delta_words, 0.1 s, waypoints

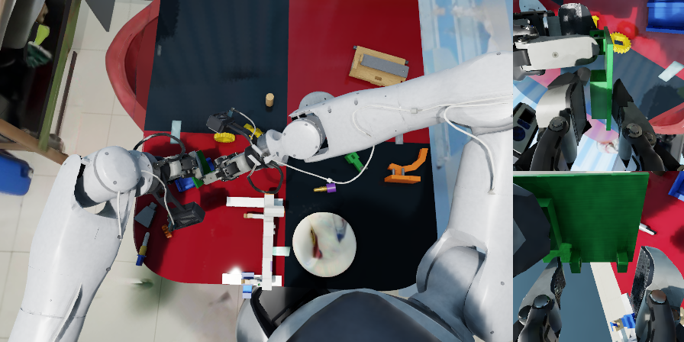R -108 752 162, -85 48 -23, 32 80 50, 59. L -145 712 170, 41 87 27, -86 47 -22, 17. Camera 994, 0 97 22, 100 0 0

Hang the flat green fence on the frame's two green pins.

R right 1 up 1 away 2 tipaway 0 open 1 L right 0 tipaway 0 close 17
